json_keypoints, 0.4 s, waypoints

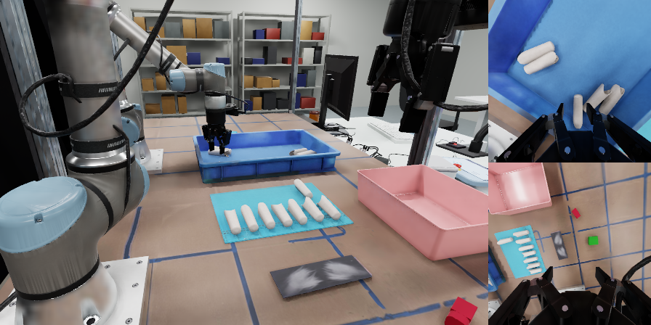R 496 -461 350, -7 1 -100, -21 -98 0, 87. L 339 257 74, 0 0 -100, 62 -78 0, 51. Camera 213 -791 448, 20 90 -37, 98 -22 1
{"right": {"points": [504.1, -463.0, 469.7, 506.7, -408.8, 350.0, 484.5, -513.6, 350.0]}, "left": {"points": [339.2, 256.3, 194.2, 361.3, 229.0, 74.2, 317.0, 284.3, 74.3]}}

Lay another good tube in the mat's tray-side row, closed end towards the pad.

{"right": {"points": [504.2, -462.8, 469.8, 506.7, -408.6, 350.1, 484.7, -513.5, 350.1]}, "left": {"points": [338.8, 256.3, 145.6, 360.3, 228.9, 25.5, 316.3, 284.0, 25.8]}}
